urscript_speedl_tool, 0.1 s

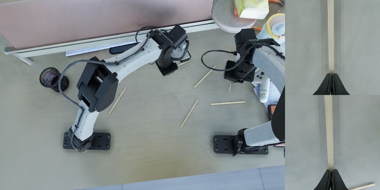R 291 816 258, 1 100 -7, 96 -2 -29, 4. L 29 820 316, 14 99 0, 41 -5 -91, 4. Camera 860, -9 97 24, 100 10 0

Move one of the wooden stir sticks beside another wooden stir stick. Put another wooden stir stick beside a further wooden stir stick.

speedl(in_tool([-0.033, -0.038, -0.004, 0.01, 0.01, 0.24]), a=5) # right
rq_move(255) # right
speedl(in_tool([-0.156, 0.046, -0.058, 0.02, -0.07, -0.30]), a=5) # left
rq_move(255) # left
